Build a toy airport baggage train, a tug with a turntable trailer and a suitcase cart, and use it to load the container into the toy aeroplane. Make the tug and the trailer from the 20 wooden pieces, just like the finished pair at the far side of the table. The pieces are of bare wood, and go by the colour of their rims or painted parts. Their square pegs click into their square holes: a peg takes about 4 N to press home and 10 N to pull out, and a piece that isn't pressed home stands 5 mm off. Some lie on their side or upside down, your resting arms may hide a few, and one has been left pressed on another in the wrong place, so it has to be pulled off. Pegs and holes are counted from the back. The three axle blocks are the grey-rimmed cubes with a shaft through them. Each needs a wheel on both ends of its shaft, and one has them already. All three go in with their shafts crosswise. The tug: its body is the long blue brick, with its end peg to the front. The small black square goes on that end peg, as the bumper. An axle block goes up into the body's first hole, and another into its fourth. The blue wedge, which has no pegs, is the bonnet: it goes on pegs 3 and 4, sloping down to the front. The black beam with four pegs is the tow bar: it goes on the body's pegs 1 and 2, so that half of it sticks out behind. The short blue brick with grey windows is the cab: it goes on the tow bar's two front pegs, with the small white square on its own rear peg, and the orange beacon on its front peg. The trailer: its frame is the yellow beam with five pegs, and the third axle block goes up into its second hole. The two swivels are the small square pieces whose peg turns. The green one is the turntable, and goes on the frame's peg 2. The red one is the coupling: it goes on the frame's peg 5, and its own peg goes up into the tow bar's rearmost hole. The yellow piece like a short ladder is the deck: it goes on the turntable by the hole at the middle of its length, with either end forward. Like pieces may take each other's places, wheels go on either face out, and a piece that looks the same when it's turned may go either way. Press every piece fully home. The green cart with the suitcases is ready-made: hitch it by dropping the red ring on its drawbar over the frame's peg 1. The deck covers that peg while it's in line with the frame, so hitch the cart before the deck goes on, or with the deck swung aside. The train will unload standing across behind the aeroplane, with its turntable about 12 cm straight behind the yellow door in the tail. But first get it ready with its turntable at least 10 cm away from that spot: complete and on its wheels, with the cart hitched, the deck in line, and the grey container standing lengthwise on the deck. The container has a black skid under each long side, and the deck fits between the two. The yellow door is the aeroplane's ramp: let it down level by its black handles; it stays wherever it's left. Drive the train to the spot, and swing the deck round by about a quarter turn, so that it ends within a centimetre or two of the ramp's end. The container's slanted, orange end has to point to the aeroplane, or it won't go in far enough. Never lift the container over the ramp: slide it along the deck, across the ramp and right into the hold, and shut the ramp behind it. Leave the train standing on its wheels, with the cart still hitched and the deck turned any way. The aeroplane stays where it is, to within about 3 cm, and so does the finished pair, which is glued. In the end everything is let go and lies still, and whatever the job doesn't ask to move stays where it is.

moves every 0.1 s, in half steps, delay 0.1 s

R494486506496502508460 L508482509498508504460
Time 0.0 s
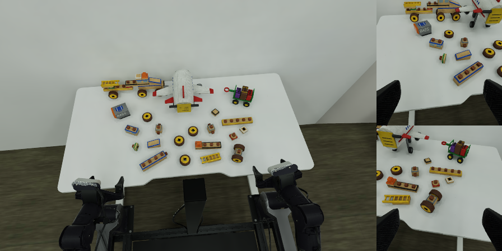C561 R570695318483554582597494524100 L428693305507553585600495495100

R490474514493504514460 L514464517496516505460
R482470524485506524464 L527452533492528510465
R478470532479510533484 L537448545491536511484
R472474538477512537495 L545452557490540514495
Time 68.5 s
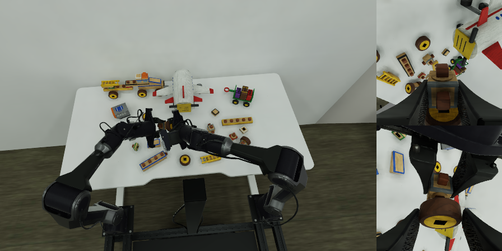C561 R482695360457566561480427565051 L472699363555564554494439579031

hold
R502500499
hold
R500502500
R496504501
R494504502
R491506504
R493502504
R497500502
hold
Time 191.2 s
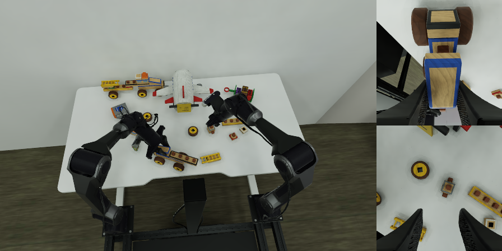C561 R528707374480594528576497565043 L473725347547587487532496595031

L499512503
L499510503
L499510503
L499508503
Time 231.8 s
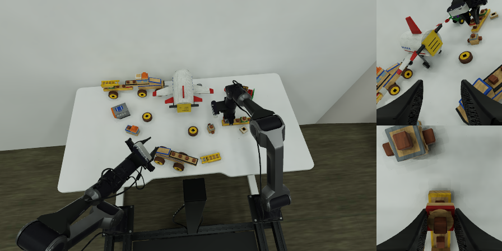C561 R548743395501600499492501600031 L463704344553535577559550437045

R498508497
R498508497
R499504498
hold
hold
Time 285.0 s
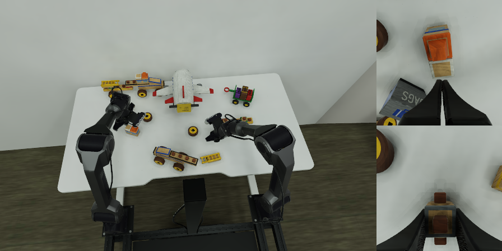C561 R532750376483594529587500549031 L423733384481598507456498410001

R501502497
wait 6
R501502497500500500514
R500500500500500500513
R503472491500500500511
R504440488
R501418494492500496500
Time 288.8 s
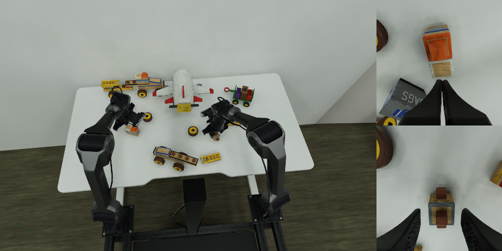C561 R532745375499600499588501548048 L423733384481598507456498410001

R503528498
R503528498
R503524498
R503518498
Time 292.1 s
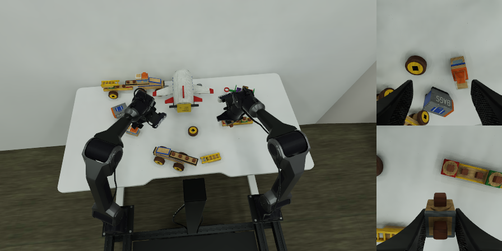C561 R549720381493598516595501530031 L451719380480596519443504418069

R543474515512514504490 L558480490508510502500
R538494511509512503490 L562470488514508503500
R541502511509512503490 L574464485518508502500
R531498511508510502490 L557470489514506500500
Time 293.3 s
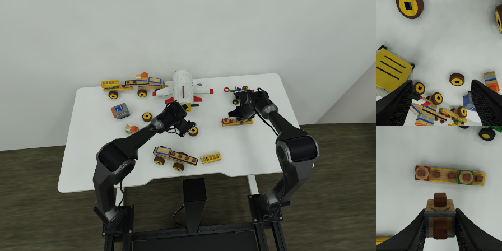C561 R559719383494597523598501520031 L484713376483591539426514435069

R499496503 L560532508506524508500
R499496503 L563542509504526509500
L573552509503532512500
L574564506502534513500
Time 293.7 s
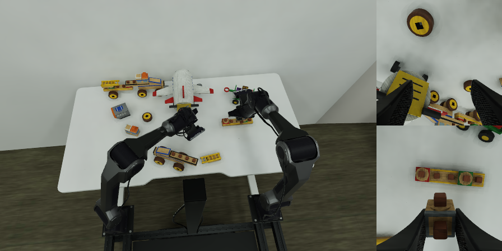C561 R558719384494597524598501520031 L492718376484590542419512443069

L567566504502532513500
L558562505502530513500
L547550505502524511500
L534542504504520509500
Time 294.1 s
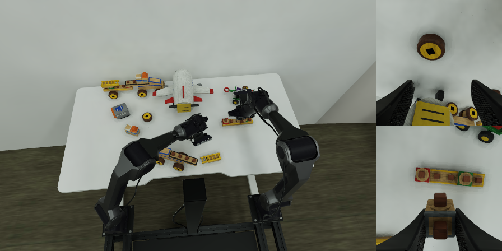C561 R558719384494597524598501520031 L501728376484589543410505457069

L525538505503516508500
L519536504503512508500
L517532503502510506500
L515526504502510506500
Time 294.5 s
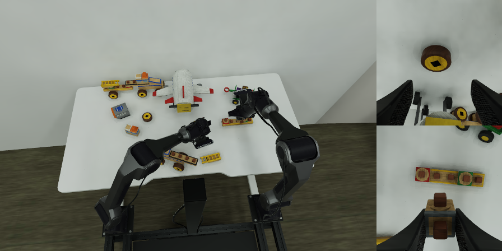C561 R558719384494597524598501520031 L504734376484588544407501463069

L514522503502510503500
L514522503502510503500
L514524503502508503500
L512526499502508506500
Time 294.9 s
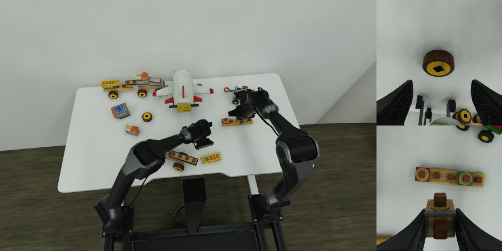C561 R558719384494597524598501520031 L505736377484588545406500465069

L512520499501508504500
L510512501502506503500
L509506503
L508506502
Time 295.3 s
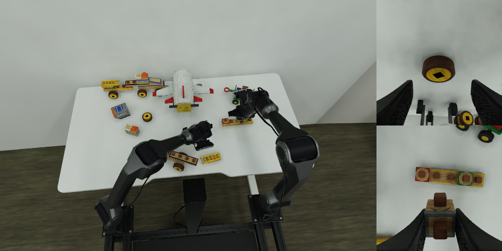C561 R558719384494597524598501520031 L505738377482588545406498467069

L508506502
L507508500
L507506500
L506504501
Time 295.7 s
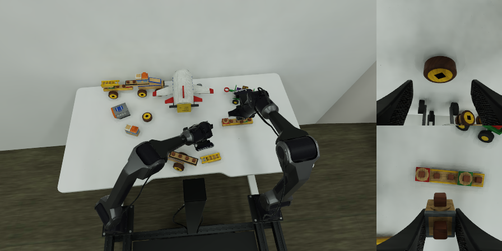C561 R558719384494597524598501520031 L506739377482587546405498468069

hold
hold
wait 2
L496514508
L492526513
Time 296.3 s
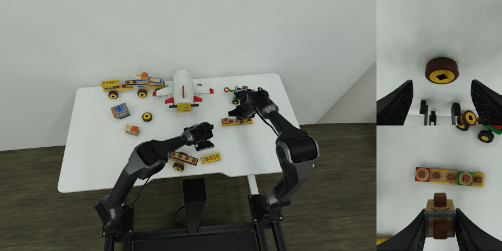C561 R558719384494597524598501520031 L506739377483587546405498469069

L488532518
L486528514
L484526513
L485524510
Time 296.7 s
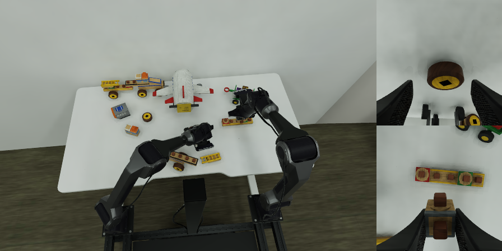C561 R558719384494597524598501520031 L506743379484587547404498470069

L487522509
L488522508
L488520510
L489520512
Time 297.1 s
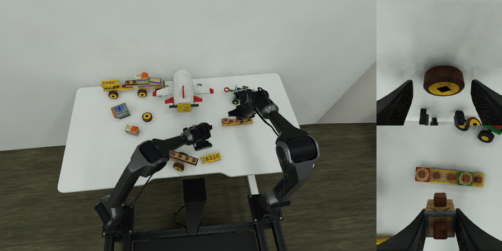C561 R558719384494597524598501520031 L505746380483587546405498470069

L489514509
L493506507
L494502506
L493500504
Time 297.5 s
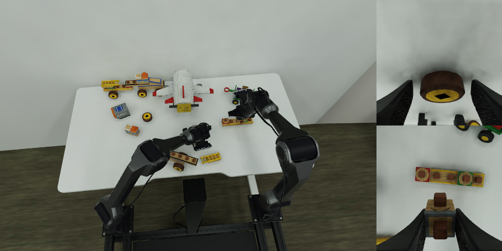C561 R558719384494597524598501520031 L505748381483587546405497470069

L493500504
L493500504499496498460
L495500503500498500460
L497500502500498500460
L499500498500498500460
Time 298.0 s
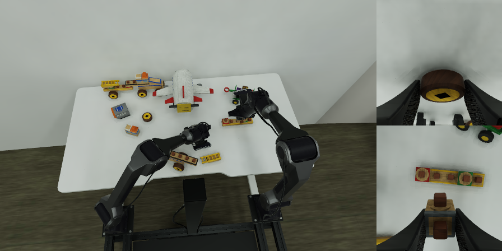C561 R558719384494597524598501520031 L504748382483587546405498469051

L499500498500500500460
L499500498500500500460
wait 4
L502470496499504498490
L504440492501506497490
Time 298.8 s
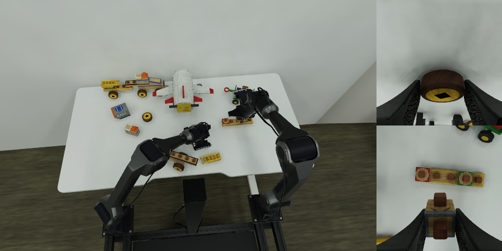C561 R558719384494597524598501520031 L504748382483587546405498469051

L504442492501506497490
L508432487505516489490
L512428478507526486490
L514440481507524486490
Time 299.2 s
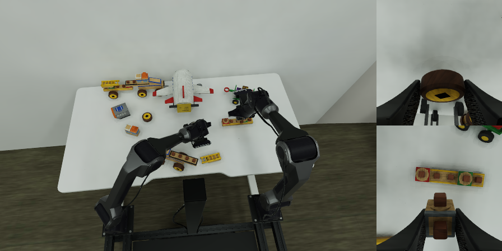C561 R558719384494597524598501520031 L504739381488587548404501474051

L518434481509528482490
L515430476513532480490
L512422468515538476490
L513418465518540473490
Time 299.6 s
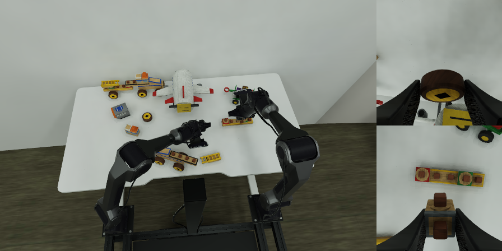C561 R558719384494597524598501520031 L505729377505584554401512490051

R483494492499488503490 L509418463521540474490
R464488485502478506490 L507420460521540474490
R445486479502466511490 L503422457523538473490
R430486474503458512490 L501422454525538472490
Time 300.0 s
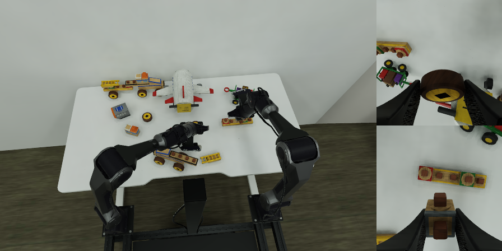C561 R556718383491597524596502527031 L506717370529576558404526514051

R424492469503454512490 L487428456523532473490
R424496464503452512490 L474434457524530475490
R426496465504454514490 L494438466521526474490
R426494468507454514490 L520440475516524470490
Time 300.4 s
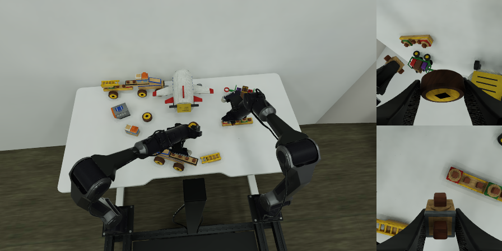C561 R545716378480596521586507550031 L502707363549563560413535534051

R426494468510454515490 L517440482516522470490
R449496477508470512490 L507454486510518479490
R450494475508470512490 L489454483511518481490
R444492473509466513490 L483452485511520476490
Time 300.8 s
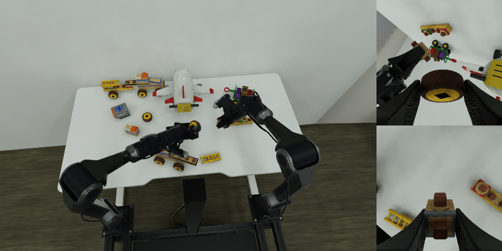C561 R535715374469593519572510569031 L503700361563551558423543546051

R435490466512458514490 L481442486513524472490
R430488463515456516490 L475448495505528471490
R430488463515458516490 L470456498498532472490
R431486461517458518490 L465482497487532480490
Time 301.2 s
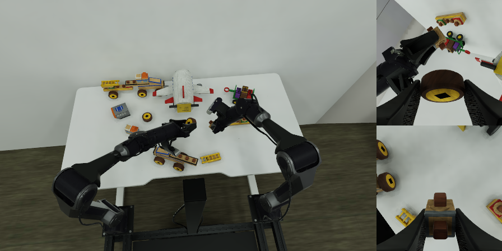C561 R526713369458590516554510584031 L499693360576539552436551557051

R431484461517458518490 L463504495480532487490
R454488473513472513490 L477508498483522492490
R458488477512476511490 L495518496487516494490
R461488478512480511490 L509522499489510495490
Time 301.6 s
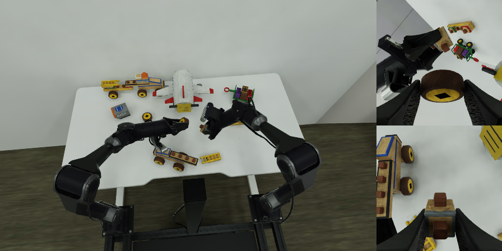C561 R517711363449585513533506594031 L492694360585537537448560560051

R460488476512478511490 L513524501489508495490
R471490481508484509490 L509514503493506497490
R476490485506488508490 L508502504
R478490488506492508490 L505494504
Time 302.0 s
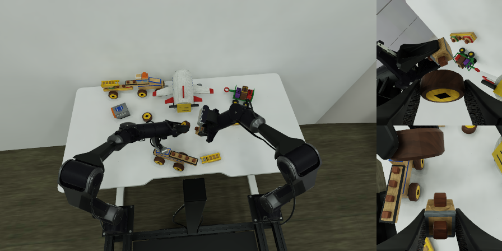C561 R512710360444582511522502597031 L493698360587538531451564559051

R478490488506492508490 L503492505
R479492490504494507490 L503494505
R480492492504494507490 L503492505
R482492491504494507490 L502496503
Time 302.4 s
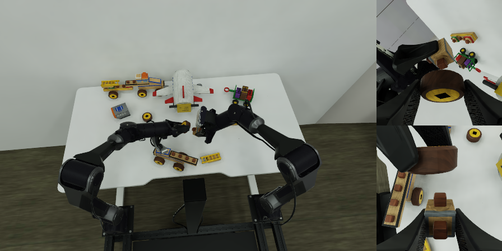C561 R509708359441580511517500598031 L494698360587538530451564560051

R480490492504494507490 L502496503
R486492493503496505490
R491494497
R494494499
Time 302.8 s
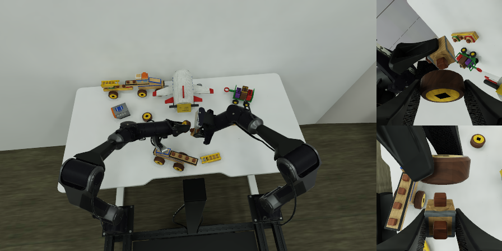C561 R507708358439579510514498599031 L494698360588538530452564560051

R496496501
R496496501
R496496501
R496496501
hold
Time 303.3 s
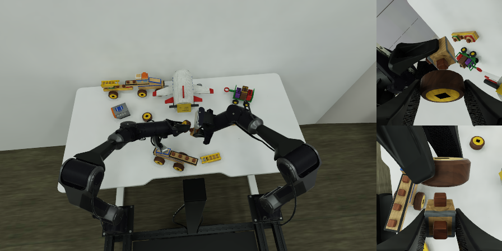C561 R506707358438578510514498599031 L494698360588538530452564559051

hold
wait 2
L503504498
L507510496
L509514496502498499490
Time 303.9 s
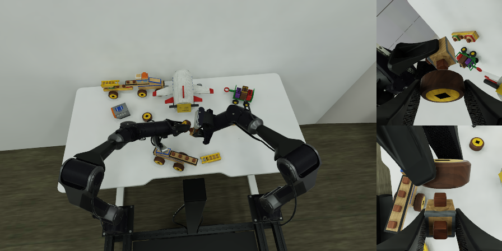C561 R506707358438578511514498599031 L494698360588537531452565559051

L508516494
L507518493
L506518494
L504516495
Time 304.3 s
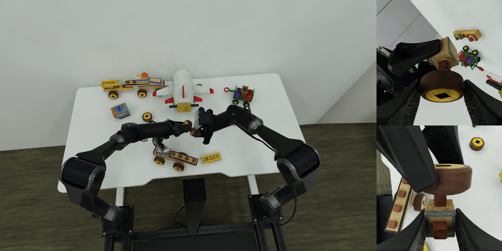C561 R506707358438578511514498599031 L496698360588535531453565559051

L501516497
L499514498
L498514497
L498514497
L499512496
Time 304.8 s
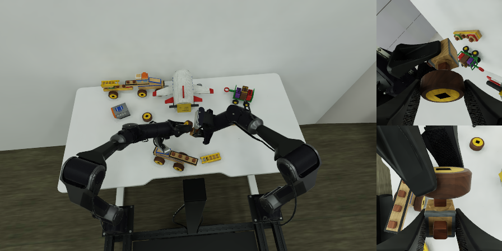C561 R506707358438578511514498599031 L496699360588535531453565559051

L501510497
L499506498
hold
hold
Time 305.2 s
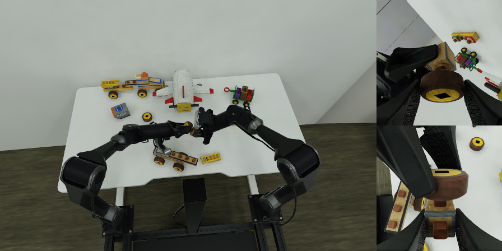C561 R506707358438578511514498599031 L496700360588537531452565559051

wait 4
L497498499
L501500497
L505504497
L508506497
L511504498
L509504499
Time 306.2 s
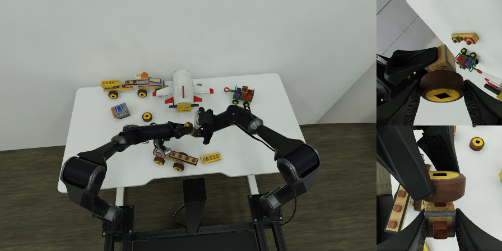C561 R506707358438578511514498599031 L497701359588537531452564559051

L504504499
L504504499
hold
hold
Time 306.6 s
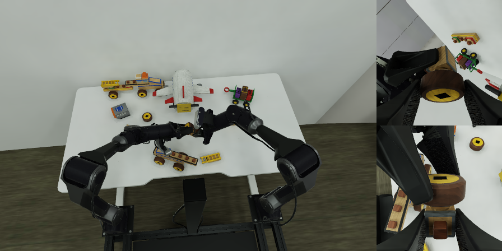C561 R506707358438578511514498599031 L497701359588537532452564560051

R497494499501500502490 L505508497497502499490
R494486502502500503490 L509516492497502502490
R489482502503500505490 L511518491
R488478503504500507490 L509520489497504502490
